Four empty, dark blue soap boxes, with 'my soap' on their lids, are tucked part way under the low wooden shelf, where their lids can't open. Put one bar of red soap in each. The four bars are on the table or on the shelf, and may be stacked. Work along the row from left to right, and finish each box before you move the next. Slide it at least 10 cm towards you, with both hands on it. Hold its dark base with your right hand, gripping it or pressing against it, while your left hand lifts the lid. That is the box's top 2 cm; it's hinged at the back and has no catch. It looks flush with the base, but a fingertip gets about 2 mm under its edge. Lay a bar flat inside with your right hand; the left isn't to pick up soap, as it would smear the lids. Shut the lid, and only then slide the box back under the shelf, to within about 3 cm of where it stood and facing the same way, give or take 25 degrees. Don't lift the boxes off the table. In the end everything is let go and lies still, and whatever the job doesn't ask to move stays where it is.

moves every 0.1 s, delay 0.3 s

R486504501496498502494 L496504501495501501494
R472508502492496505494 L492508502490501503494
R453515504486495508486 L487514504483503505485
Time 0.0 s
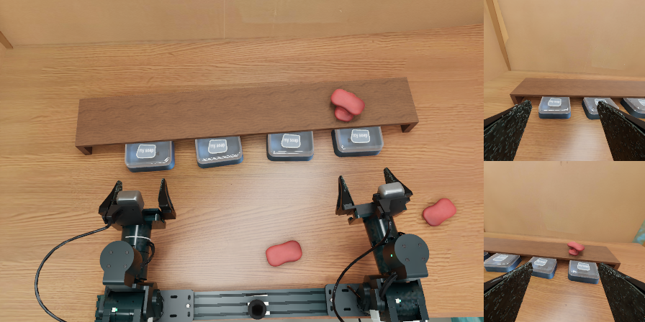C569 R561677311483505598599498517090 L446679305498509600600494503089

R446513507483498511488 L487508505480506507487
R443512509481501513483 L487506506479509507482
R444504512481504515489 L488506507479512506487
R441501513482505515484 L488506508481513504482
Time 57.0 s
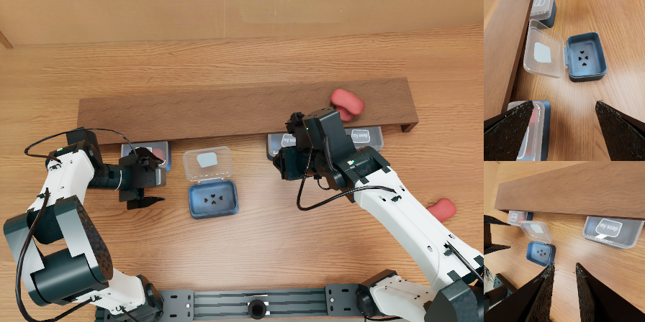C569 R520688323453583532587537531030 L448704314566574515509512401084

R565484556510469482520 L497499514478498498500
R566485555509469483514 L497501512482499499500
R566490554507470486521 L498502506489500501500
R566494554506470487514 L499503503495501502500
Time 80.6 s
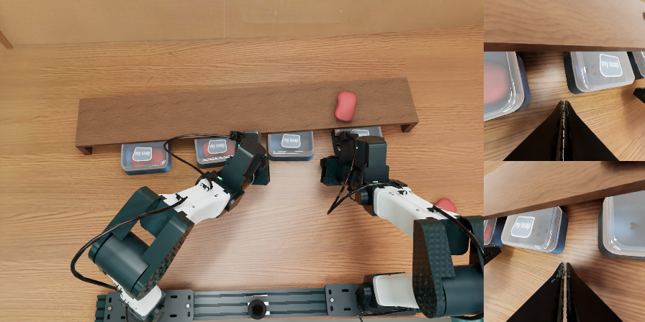C569 R549718331463576554593534515000 L510715331536575556593467485000

R490492541504499501500 L511499529501503499500
R483495527503498502500 L519500514501504498500
R474494514503495504500 L528498500500508495500
R466491511503491507500 L535495495500511493500
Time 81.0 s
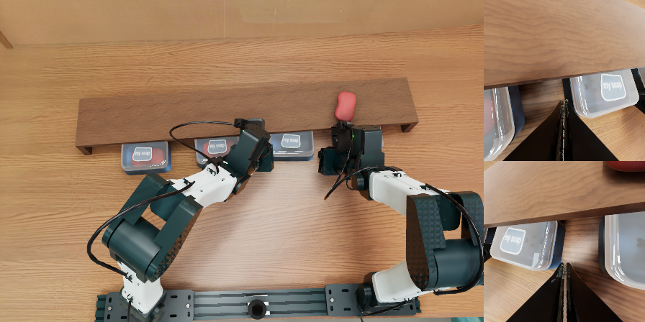C569 R548720340464577553593535514000 L513715341535575556593467486000

R473488511504493507500 L528495494500510493500
R475489509503493507500 L525494493500510493500
R477487496503494507500 L522491480500509494500
R480485485503494506500 L519489469500508494500
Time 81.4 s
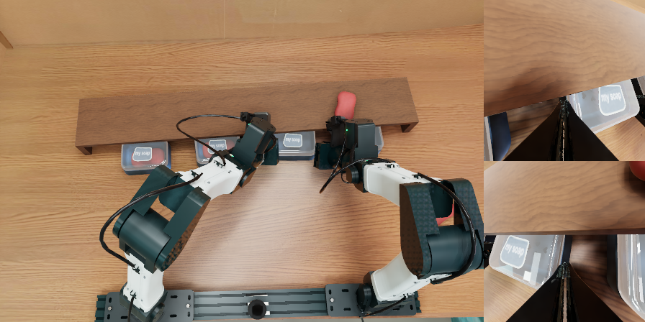C569 R546722342463577552593534515000 L516716344537574556593466484000

R481486464503492506500 L519491448499506494500
R481487449503491507500 L518489433499504493500
R480488444503489508500 L517486431500501492500
R478489443504487508500 L515486432501499492500
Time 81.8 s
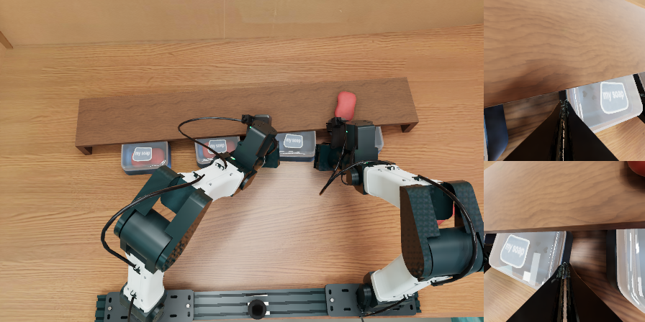C569 R546722339464577552593534514000 L517717341537575555593467483000

R477490442504486509500 L514487434501497491500
R476491440503485509500 L514487434500496491500
R476492448502485509500 L513487444500497490500
R475492457502485509500 L513486454500497489500
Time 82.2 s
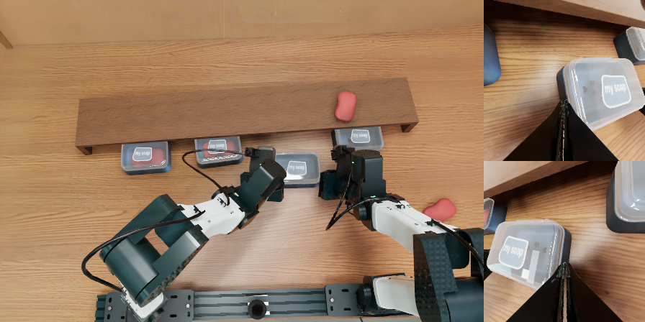C569 R547722321463577552593534516000 L518718319535575556593468485000

R480492473502487509500 L500488470500497492500
R485492484501490508500 L488490481500496496500
R490493492501492507500 L481491490505504503500
R496494495502495505500 L478493494510511509500
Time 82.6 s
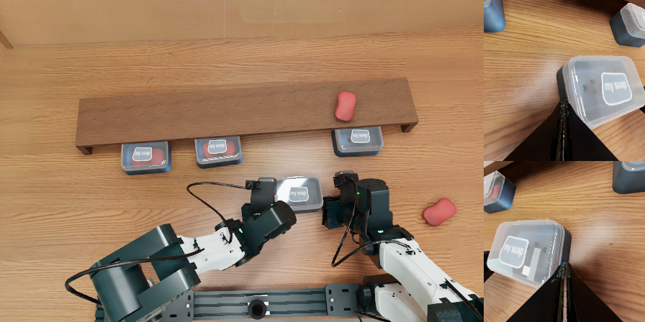C569 R547722305461577551592533520000 L518719302532575558594468489000

R503495497502497502500 L481495498519524519500
R507497498502499500500 L486496501526535526500
R509497500502500499500 L489496503530542532500
R509497500503500499500 L489497502532546536500
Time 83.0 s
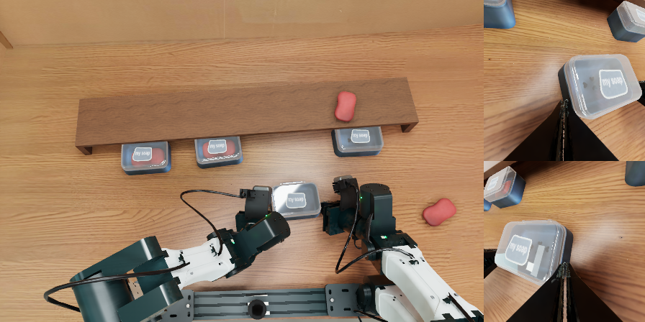C569 R546721302455575549590537524000 L515717298534573559594470483000

R507496504499499504500 L490497502533548537500
R503495508496498508500 L491498502533549537500
R498491514494496513500 L492498501533550537500
R494484522495495517500 L493499499533551537500
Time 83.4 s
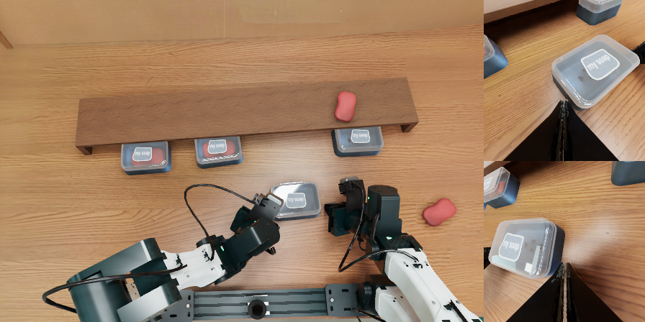C569 R550721302458576550591536522000 L514716298541565564582505443000

R492481523497495517500 L494500497528545533500
R492481521499495515500 L496500496524540528500
R493484515502496511500 L498498495516528517500
R494486513504497507500 L498497496510517509500
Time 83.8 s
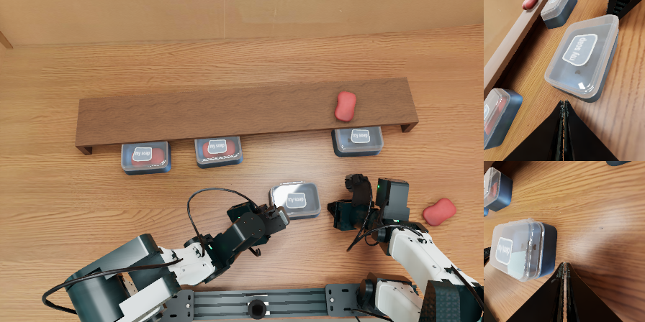C569 R552722303451577540587548514000 L512716299548561563540548422000

R495487510505497504500 L498496496506509503500
R497488510505498503500 L496496498504505500500
R498489511505498503500 L495497498502503499500
R498489511505498503500 L495498497
